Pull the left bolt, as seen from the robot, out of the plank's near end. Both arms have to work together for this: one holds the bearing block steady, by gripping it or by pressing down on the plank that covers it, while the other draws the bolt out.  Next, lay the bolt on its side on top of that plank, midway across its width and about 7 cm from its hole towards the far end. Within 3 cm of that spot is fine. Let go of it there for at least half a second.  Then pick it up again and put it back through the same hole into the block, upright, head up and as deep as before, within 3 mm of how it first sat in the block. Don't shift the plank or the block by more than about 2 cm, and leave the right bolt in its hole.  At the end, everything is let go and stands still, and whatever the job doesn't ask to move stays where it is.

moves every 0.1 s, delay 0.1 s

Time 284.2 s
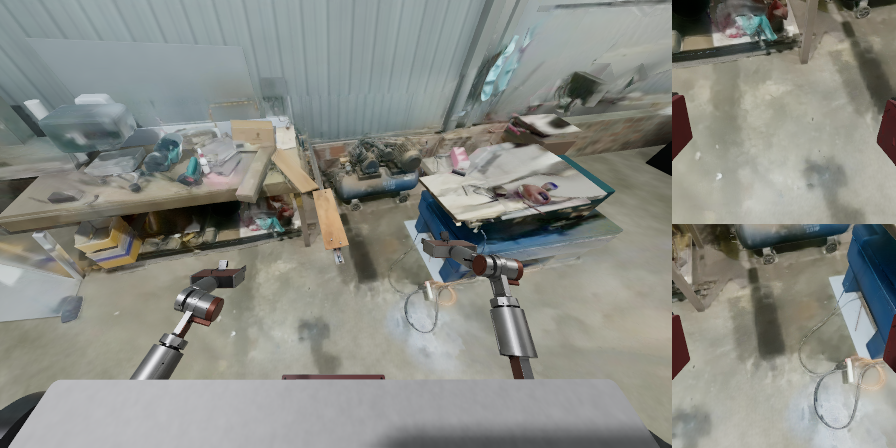C548 R602686395498563578600502502084e610653255 L397705372500568573600499501084e391656234 E500548

B519492504
B519492503
B519491503
B519491503
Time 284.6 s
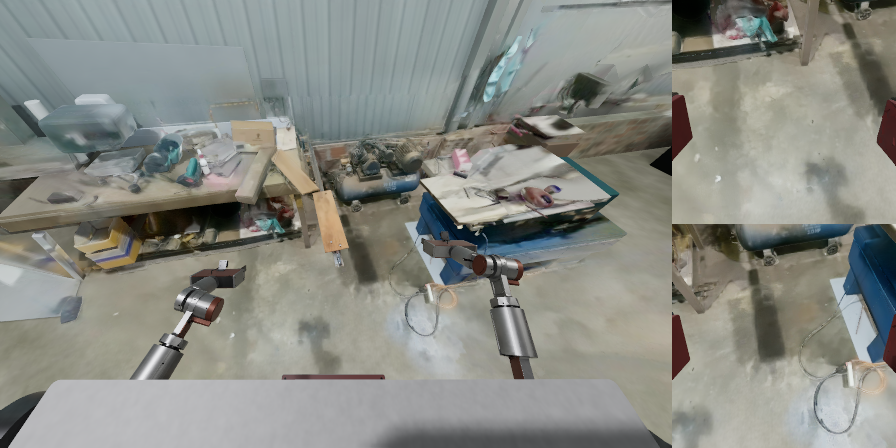C548 R602686395498563578600502502084e610653255 L397705372500568573600499501084e391656234 E500548

B518491504
B518491504
B518492504
B518492504
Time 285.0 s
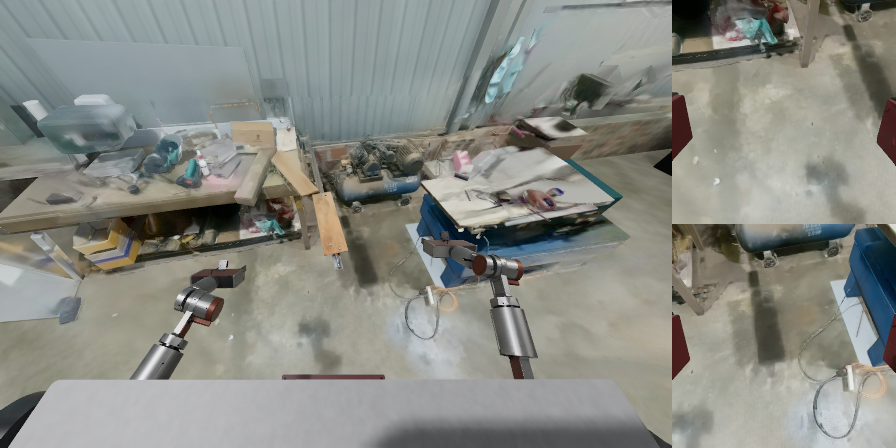C548 R602686395498563578600502502084e610653255 L397705372500568573600499501084e391656234 E500548

B519492503
B519491503
B519491503
B519491503
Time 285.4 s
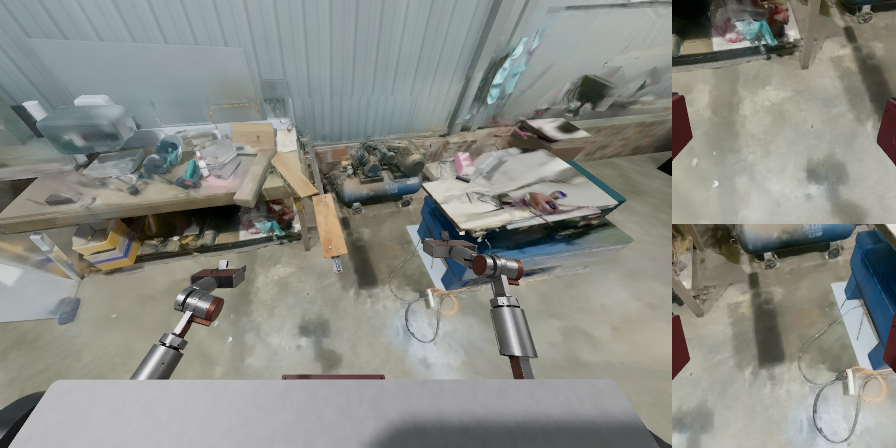C548 R602686395498563578600502502084e610653255 L397705372500568573600499501084e391656234 E500548

B519491504
B519492504
B518492504
B518492504
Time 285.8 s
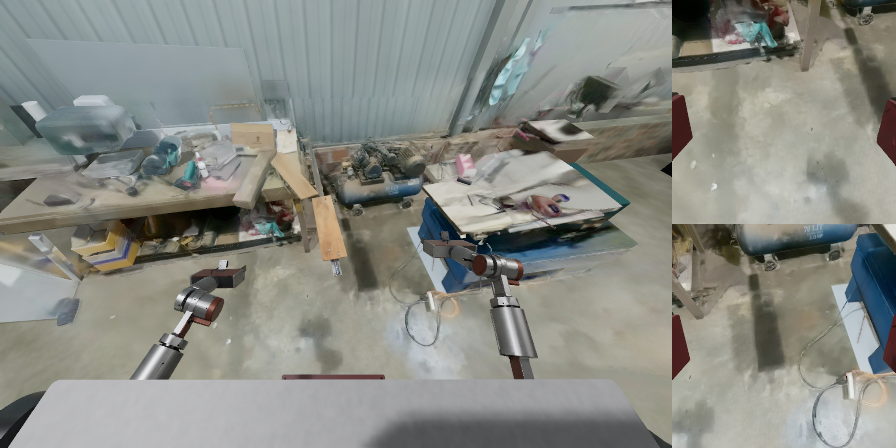C548 R602686395498563578600502502084e610653255 L397705372500568573600499501084e391656234 E500548

B518491503
B518491503
B519491503
B519491504
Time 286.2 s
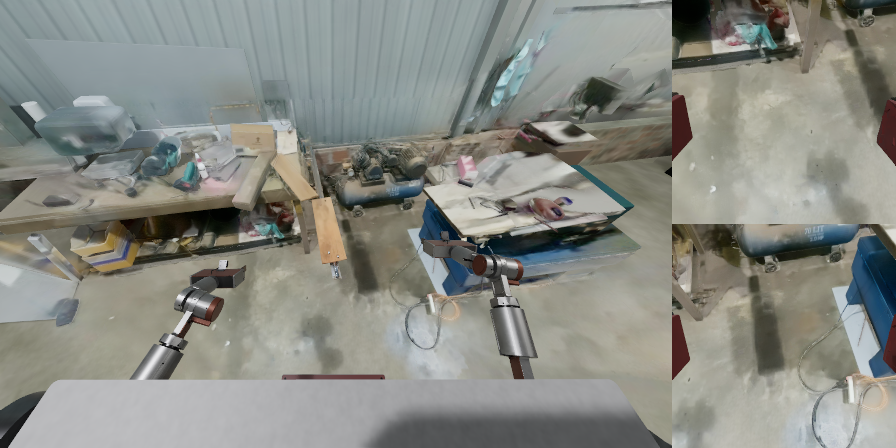C548 R602686395498563578600502502084e610653255 L397705372500568573600499501084e391656234 E500548

B519492504
B519492504
B518492504
B518491503
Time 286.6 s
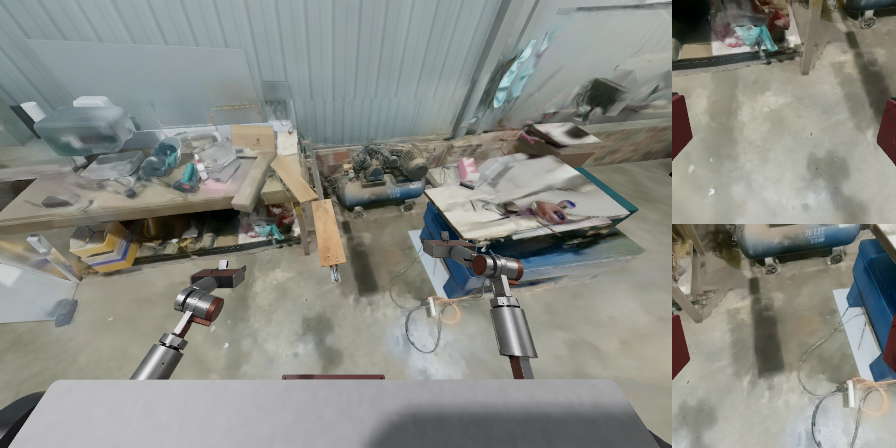C548 R602686395498563578600502502084e610653255 L397705372500568573600499501084e391656234 E500548

B518491503
B519491504
B519491504
B519491504
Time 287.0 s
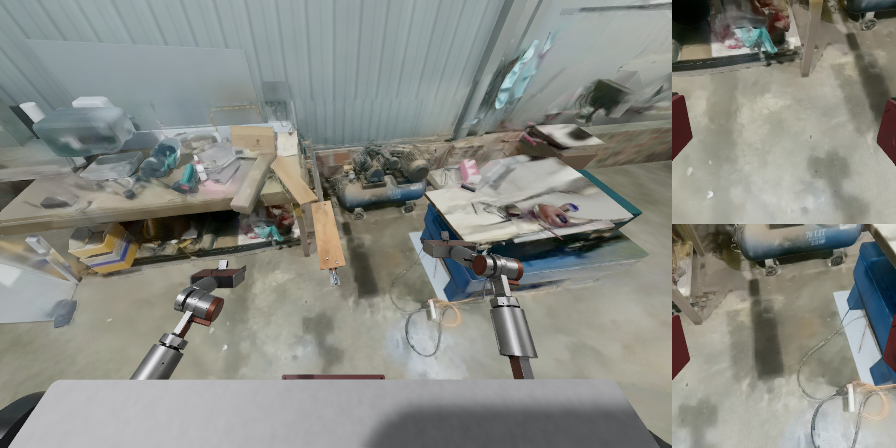C548 R602686395498563578600502502084e610653255 L397705372500568573600499501084e391656234 E500548

B519491503
B518492503
B518492503
B518492503
